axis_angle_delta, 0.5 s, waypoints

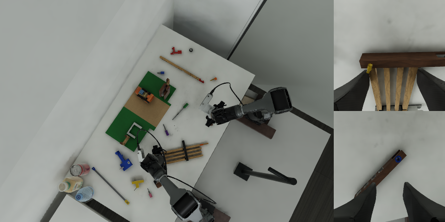R 193 -180 54, 8 -21 -98, -9 -98 20, 36. L 304 152 21, -17 -18 -97, 67 -74 1, 65. Camera 291 131 1440, 8 -14 -99, -86 -50 0

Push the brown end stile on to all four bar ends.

right position: 0.6 -0.1 0.9; rotation: 0.02 0.23 0.97 24.1; gripper: 3.6
left position: 0.0 0.0 0.0; rotation: 0.41 -0.18 0.89 0.1; gripper: 2.5
